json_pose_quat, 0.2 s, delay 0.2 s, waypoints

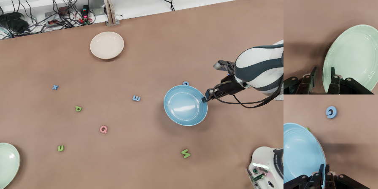R 319 -337 87, -2 45 -89, 1 -89 -45, 4. L 246 711 29, 1 -44 -90, 2 -90 44, 26. Camera 141 1 747, 38 -8 -92, -22 -98 0
{"right": {"position": [0.319, -0.337, 0.087], "rotation": [0.231, -0.973, -0.007, 0.011], "gripper": 0.004}, "left": {"position": [0.246, 0.711, 0.029], "rotation": [0.224, 0.974, 0.008, 0.002], "gripper": 0.026}}

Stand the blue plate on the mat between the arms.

{"right": {"position": [0.261, -0.207, 0.095], "rotation": [0.225, -0.974, -0.004, 0.003], "gripper": 0.000}, "left": {"rotation": [0.225, 0.974, 0.006, 0.002]}}
